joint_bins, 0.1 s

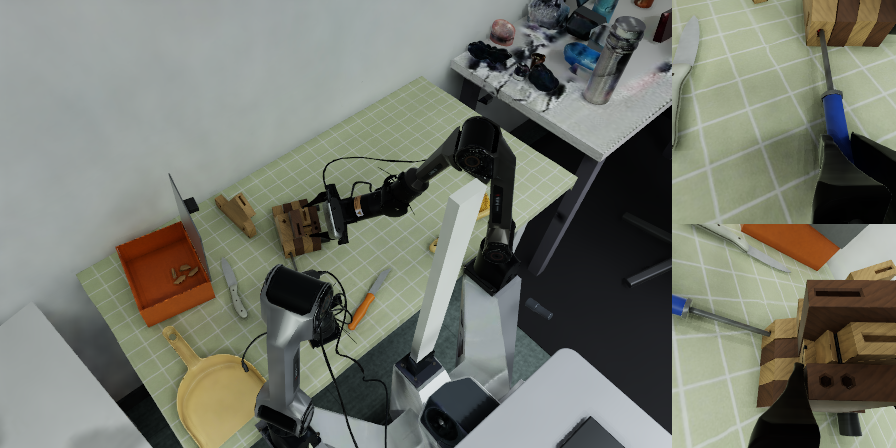R joints 34 103 -38 -13 -31 -35, 346 -36 91, 64 56 -52, 75 -33 57, 64. L joints -66 101 -17 -48 -40 8, 219 87 23, 66 -30 -69, -38 -92 3, 17. Camera -321 443 1147, 47 -39 -79, -64 -77 0

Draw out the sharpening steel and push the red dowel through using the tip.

128 128 128 128 128 128 133 128 129 127 128 128 127 3
